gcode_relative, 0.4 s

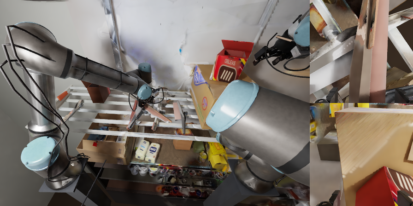R 366 -527 414, 48 -2 -88, 1 100 -2, 88. L 439 71 59, 1 0 -100, -78 62 -1, 87. Camera -253 2 679, 76 2 -65, 2 -100 -1

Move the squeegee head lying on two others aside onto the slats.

T2 G91 G1 X0.0 Y-0.6 Z-6.6 A0.0 B0.0 C0.0 S87.4
